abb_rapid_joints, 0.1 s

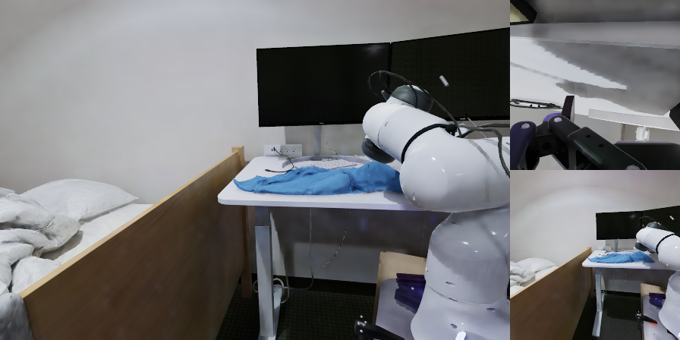R joints -52 75 -67 -76 18 148 57, 834 -171 15, 38 -72 -58, 83 54 -14, 88. Camera -525 116 300, 84 48 -24, 49 -87 -5
MoveAbsJ [-51.9,74.8,-66.8,-76.2,18.0,147.5,56.8], vmax, fine, tool0;
g_MoveTo 88.0;

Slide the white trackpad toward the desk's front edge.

MoveAbsJ [-50.8,74.6,-67.8,-78.1,17.8,145.5,58.8], vmax, fine, tool0;
